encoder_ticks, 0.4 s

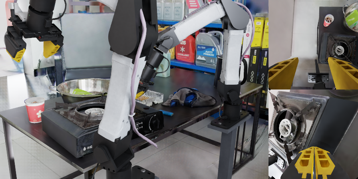R joints 48 90 60 -29 -2 36, 255 -6 104, 32 42 -85, 28 -90 -34, 0. L joints 13 76 97 -83 6 11, 275 345 303, 48 1 -88, 1 -100 0, 74. Camera -439 720 436, 65 -70 -29, -73 -68 0
2593,3076,2735,1721,2028,2457,0,2190,2912,3149,1106,2115,2173,74

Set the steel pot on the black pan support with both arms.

2512,3074,2856,1606,1993,2388,50,2056,2958,3111,1190,2069,2003,50
